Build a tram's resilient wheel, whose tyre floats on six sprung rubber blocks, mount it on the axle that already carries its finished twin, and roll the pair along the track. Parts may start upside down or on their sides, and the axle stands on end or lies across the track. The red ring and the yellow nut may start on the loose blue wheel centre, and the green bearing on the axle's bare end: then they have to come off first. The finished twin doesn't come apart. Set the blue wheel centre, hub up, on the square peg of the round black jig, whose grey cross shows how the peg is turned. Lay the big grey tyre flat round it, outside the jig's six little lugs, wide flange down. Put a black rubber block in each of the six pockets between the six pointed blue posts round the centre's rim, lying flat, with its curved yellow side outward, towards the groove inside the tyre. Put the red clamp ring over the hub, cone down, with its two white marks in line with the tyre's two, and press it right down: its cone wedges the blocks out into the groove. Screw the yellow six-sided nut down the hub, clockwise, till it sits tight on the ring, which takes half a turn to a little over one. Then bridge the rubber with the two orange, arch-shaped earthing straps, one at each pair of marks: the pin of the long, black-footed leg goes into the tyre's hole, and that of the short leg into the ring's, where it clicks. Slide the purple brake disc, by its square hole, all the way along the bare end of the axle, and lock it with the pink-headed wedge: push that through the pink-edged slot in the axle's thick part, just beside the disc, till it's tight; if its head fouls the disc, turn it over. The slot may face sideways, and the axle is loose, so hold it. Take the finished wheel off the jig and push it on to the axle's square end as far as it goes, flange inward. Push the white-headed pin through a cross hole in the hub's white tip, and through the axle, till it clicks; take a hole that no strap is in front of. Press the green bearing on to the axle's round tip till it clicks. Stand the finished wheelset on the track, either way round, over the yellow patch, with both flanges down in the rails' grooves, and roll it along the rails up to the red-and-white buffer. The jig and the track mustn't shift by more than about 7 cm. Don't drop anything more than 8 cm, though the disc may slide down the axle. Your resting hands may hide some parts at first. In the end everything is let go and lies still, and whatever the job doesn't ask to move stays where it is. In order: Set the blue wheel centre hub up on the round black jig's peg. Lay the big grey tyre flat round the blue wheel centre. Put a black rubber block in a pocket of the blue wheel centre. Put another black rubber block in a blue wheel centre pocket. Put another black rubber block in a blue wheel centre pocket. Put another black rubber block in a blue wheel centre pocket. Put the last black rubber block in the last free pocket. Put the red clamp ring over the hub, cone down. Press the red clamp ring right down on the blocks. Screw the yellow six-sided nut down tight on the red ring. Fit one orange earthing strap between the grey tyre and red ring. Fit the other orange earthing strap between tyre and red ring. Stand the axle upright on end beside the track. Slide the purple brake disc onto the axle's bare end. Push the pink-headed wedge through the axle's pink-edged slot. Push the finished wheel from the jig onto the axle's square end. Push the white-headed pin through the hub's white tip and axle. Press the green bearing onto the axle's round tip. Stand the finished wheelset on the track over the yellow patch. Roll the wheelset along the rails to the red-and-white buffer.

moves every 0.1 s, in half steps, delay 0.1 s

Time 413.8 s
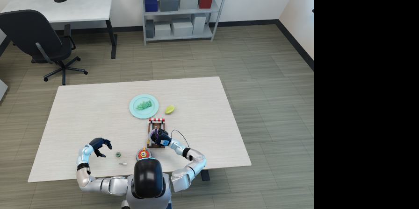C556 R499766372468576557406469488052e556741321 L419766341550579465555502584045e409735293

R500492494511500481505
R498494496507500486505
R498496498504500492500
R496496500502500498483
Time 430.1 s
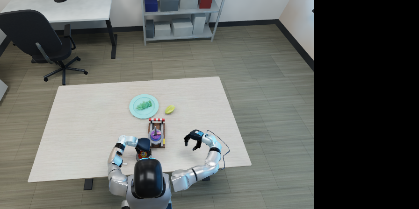C556 R550764351449556435422501562037e567727311 L473783344490598481594503465046e438745322

L496518498e494494502
L496514498
L500506500
hold
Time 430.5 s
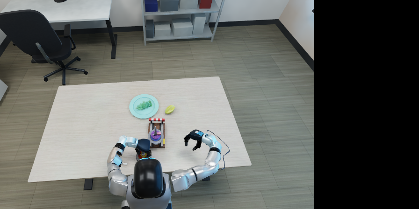C556 R550764351449556435422501562038e567727311 L472785343490598480594503465046e437745323

hold
L498502502500500500474
L498502502500500500474
L498502500500500500481
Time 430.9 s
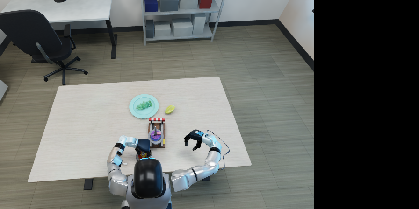C556 R550764351449556435422501562038e567727311 L472785343490598480594503466039e437745323

L498502500500500500490
L498500500500500500491
L498502500500500502491
hold
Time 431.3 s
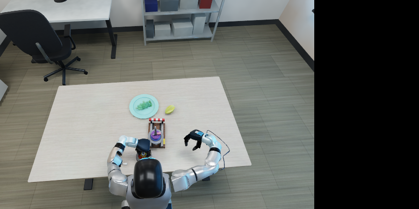C556 R550764351449556435422501562038e567727311 L472785343490598481594502466035e437744323

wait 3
L498490500
L498480500
L500472500
L500468500
L500468500
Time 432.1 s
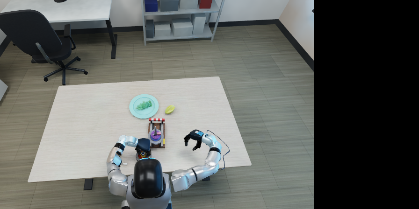C556 R550764351449556435422501562038e567727311 L472782343488597480594504466035e436744323

L502466500
L506454498500500494490
L508444498502500494490
L513428481502486494490
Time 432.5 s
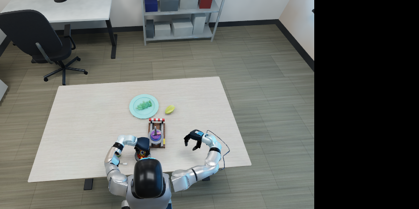C556 R550764351449556435422501562038e567727311 L471777343487597480594506466035e433743322

L518418461500472494490
L530400459500464492490e442480467
L540384470503462490490e463468486
L544372492502456492490
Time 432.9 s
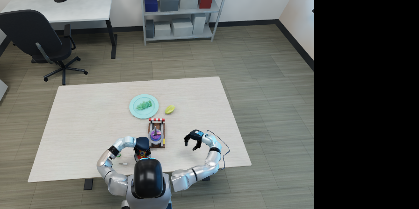C556 R550764351449556435422501562038e567727311 L473764338490597479598506482035e425740318

L546368504500454494490
L545368526500452494490
L542374540498452496490
L539388552498452494490
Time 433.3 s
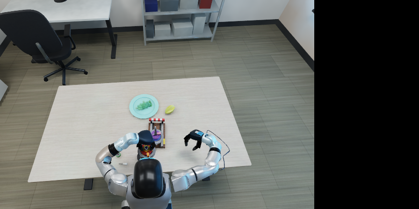C556 R550764351449556435422501562038e567727311 L481742338496598478600506507035e426731323

L535400560498452494490
L530414570498452496490
L528422578500454496490
L524442585502454498490
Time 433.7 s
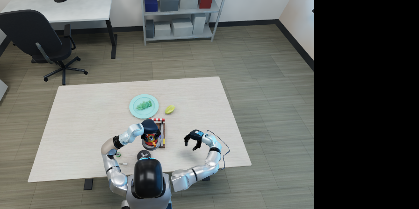C556 R550764351449556435422501562038e567727311 L489724346501597477595506529035e435720330

L517454589502454496490
L510470573502462498490
L504484568504464498490
L503494564506468498490
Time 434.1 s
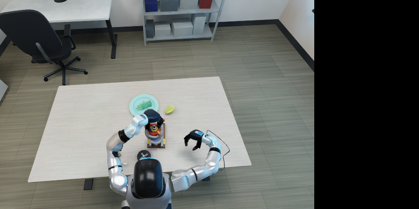C556 R550764351449556435422501562038e567727311 L494718358506597476587507550035e443712333

L503496560508470496490
L499496552508474496490
L496500540508480498490
L496502530508488498490
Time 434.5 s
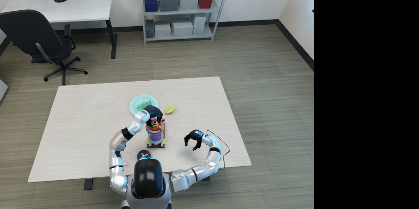C556 R550764351449556435422501562038e567727311 L495720366509597476578508562035e447712334

L497502522508490498490
L497504520508492498490
L497506518508492498490
L497504518508492498490
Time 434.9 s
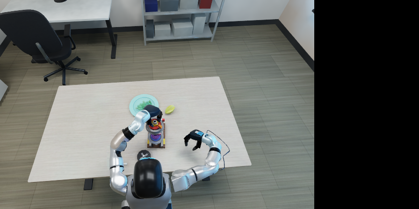C556 R550764351449556435422501562038e567727311 L495723368510597477576508565035e448713334

L497504518508492498490
L497498516508494498490
L497494514508496498490
L497488512508496498490
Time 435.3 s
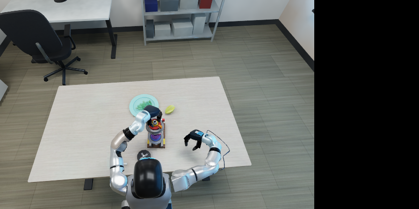C556 R550764351449556435422501562038e567727311 L495725369510597477574508566035e448714334

L497488510508496498490
L497488510508496498490
L497488510508496498490
L497488510508498498490
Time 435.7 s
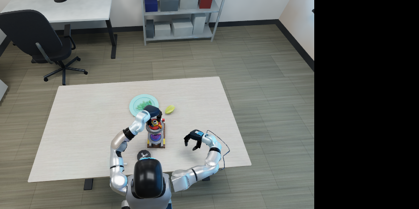C556 R550764351449556435422501562038e567727311 L495725369511597477574508567035e448714334

L497488510508498498490
L497488510508498498490
L497488510508496498490
L497488510508496498490
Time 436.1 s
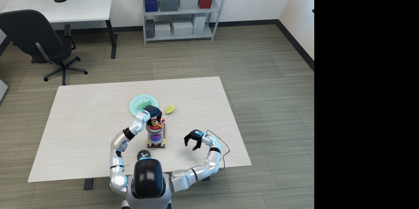C556 R550764351449556435422501562038e567727311 L495725369511597477574508567035e448714334

L498490508508498498490
L498490506506498498490
L500490506506498498490
L498490506
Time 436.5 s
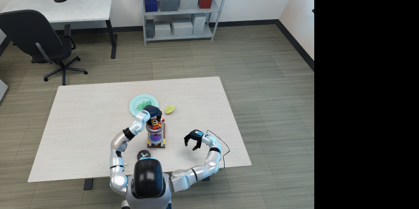C556 R550764351449556435422501562038e567727311 L495725369511597478574507567035e448714334

L498490506
L498490506506498498490
L498490506506498498490
L498490506
L498490506
L498490508
L498492506
L498492504
L498492504
L498492504
L498492504
L498492504
L498492504
L500494504
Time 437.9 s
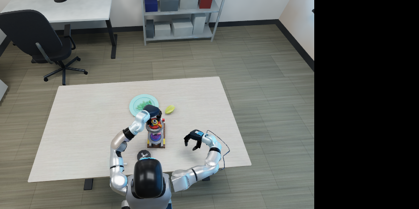C556 R550764351449556435422501562038e567727311 L495724370511597480573506568035e448714334

L500496502
hold
L498502500498500500490
L496508500496498500490
L496506500
L496504498
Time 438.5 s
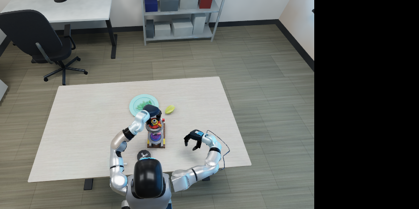C556 R550764351449556435422501562038e567727311 L494725370512597480573505568035e448714334

hold
hold
hold
hold
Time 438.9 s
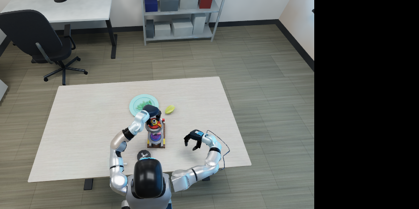C556 R550764351449556435422501562038e567727311 L494725370512597479573506568035e447714334

L506502500
L512504499500502500490
L510508501
L506512500
L500516502
L500518500
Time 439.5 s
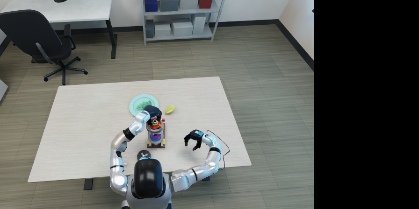C556 R550764351449556435422501562038e567727311 L495726370512597478573506568035e448715334

L500510500
L500506502
hold
hold
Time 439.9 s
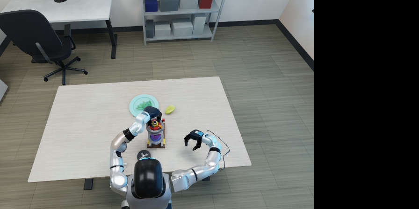C556 R550764351449556435422501562038e567727311 L495728370512597478573506568035e447716334

hold
hold
hold
hold
hold
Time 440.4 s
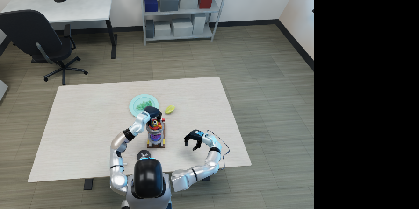C556 R550764351449556435422501562038e567727311 L495728370512597479573506568035e447716334

hold
L504500500
L506500500
L506498500
L504496500
L502500500
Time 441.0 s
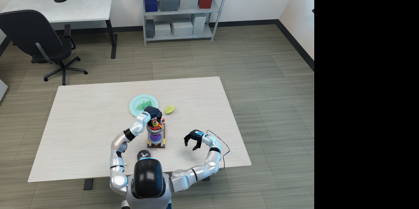C556 R550764351449556435422501562038e567727311 L495729370512597479573506568035e448717334

L502504500
L502508500
L502510498
L502510498
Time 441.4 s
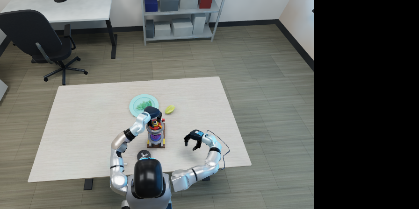C556 R550764351449556435422501562038e567727311 L495730370512597479573506568035e448717334

L504510498
L504510498
L502510498
L502506498
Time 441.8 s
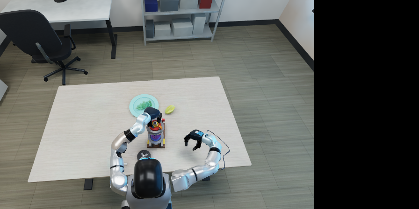C556 R550764351449556435422501562038e567727311 L495732370512597479573506568034e448718334

L502502496
hold
hold
hold
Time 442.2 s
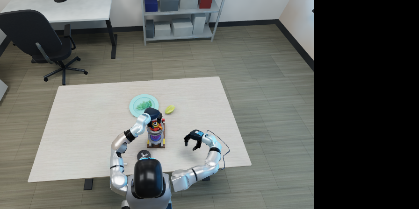C556 R550764351449556435422501562038e567727311 L496732370512597479573506568034e447719334

hold
L500506500
L500514500
L500518500
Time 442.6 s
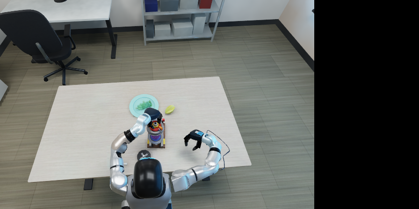C556 R550764351449556435422501562038e567727311 L496733370512597479573506568034e447719334

L502518500
L502524500
L502532500
L502538498
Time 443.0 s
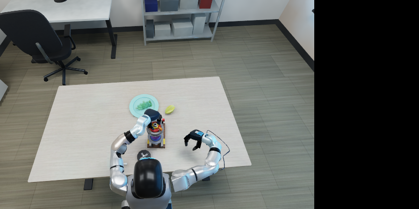C556 R550764351449556435422501562038e567727311 L495737370512597479573506568034e447722334

L504538498
L504538498
L502538498
L502524498
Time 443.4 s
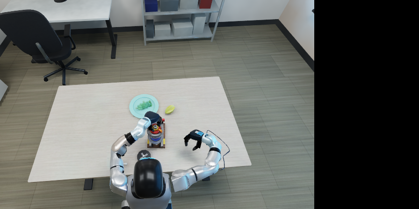C556 R550764351449556435422501562038e567727311 L495744370512597479573506569034e446726333

L502520496
L504520496
L504522496
L504518498
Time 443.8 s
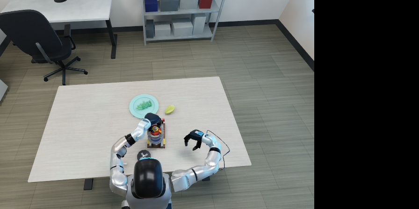C556 R550764351449556435422501562038e567727311 L495748370512597480573505568034e446728333

L502516498
L502516498
L500516498
L500516498
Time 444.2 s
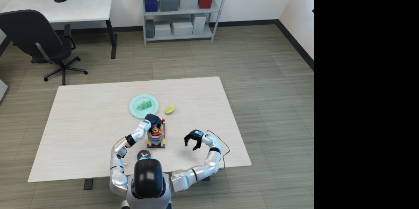C556 R550764351449556435422501562038e567727311 L495750370512597480573505568034e446729332

L500514496
L500512496
L500512496
L500512496
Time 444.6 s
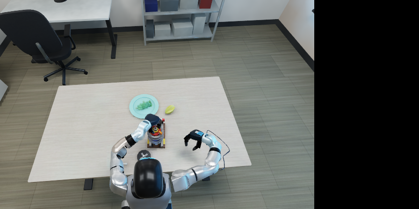C556 R550764351449556435422501562038e567727311 L496750370512597481573504568034e446730332

L500512496
L500512496
L500512496
L498512494
L498512494
L498512494
L498512494
L498512494
L498512494
L496510498
L496506500496498500490
L496506498496498500527
L496506498496498500527
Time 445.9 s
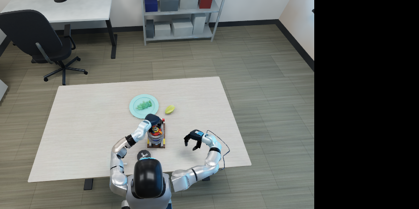C556 R550764351449556435422501562038e567727311 L496751371512597482573503568035e446730332

L496506498496498500519
L498504498498500502513
L498504498498500502510
L498504498498500502509
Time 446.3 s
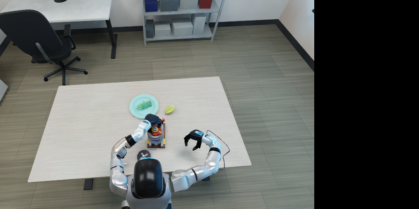C556 R550764351449556435422501562038e567727311 L495751371513597481573503568047e446730332

L498504498498500502508
L498504498498500502507
L498504498498500502507
L496486500498500502507
L494466502498500500507
L494450504498500500506
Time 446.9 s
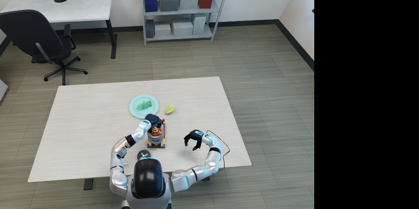C556 R550764351449556435422501562038e567727311 L495750371511597480573506568050e446729332

L498438506502500496506
L500434508502500494505
L500436508502500494505
L498434508502500494505
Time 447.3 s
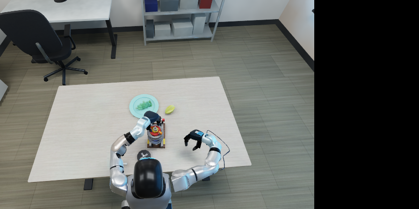C556 R550764351449556435422501562038e567727311 L494742371510597479573507568051e446724333

L498436506502500496505
L478436499504490498475
L458436492504478500475
L441458477506474500483
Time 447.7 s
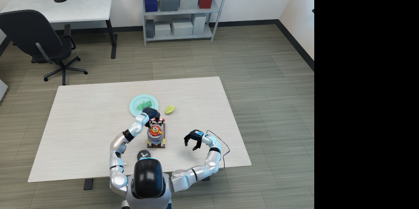C556 R550764351449556435422501562038e567727311 L491733372510597479570508571043e445719333

L440480465508476502492
L450494465508482500500
L456504466508484500500
L452516463508484502500
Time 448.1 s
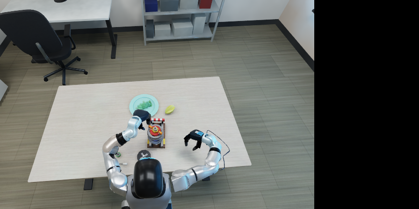C556 R550764351449556435422501562038e567727311 L480731367510598482558509581031e435719331

L452520463508484502500
L454524462508486502500
L454530462508486500500
L450532461508484500500
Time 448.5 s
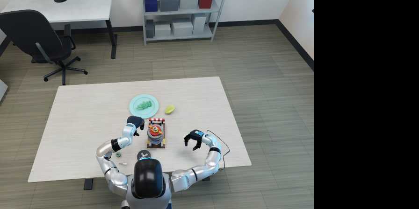C556 R550764351449556435422501562038e567727311 L471737360509598484549510587031e427722326

L471516476508490500500
L473518479510492501500
L465530474510490501500
L454542466510486503500
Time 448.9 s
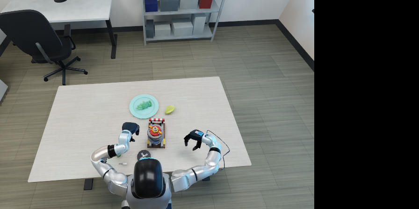C556 R550764351449556435422501562038e567727311 L464744354509598485542510590031e421726320

L473520479510492501500
L475522481510492501500
L467534476510488501500
L458546470510484503500
